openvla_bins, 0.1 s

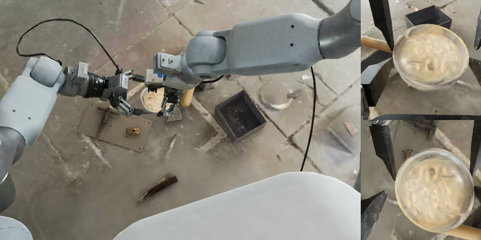R -64 -58 1075, -41 28 87, 0 -95 30, 101. L -82 -64 1075, 87 14 48, 0 96 -28, 88. Camera 1195, 0 -29 -96

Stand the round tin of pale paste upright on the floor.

130 128 125 128 128 128 255 128 128 128 128 128 128 119
